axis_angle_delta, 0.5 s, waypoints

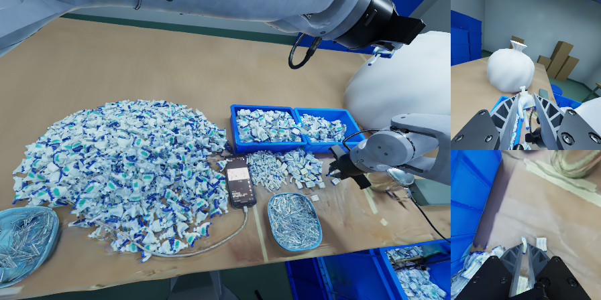R 281 -488 16, 5 -20 -98, -96 -27 0, 5. L 417 -399 354, 3 -96 -26, -95 -12 31, 25. Camera 152 -21 470, 47 -20 -86, -15 -98 15

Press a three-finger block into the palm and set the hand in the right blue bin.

right position: 0.0 0.0 2.3; rotation: -0.81 0.50 -0.29 0.2; gripper: 0.0
left position: 0.0 0.0 0.0; rotation: 0.38 -0.24 0.89 0.3; gripper: 0.0
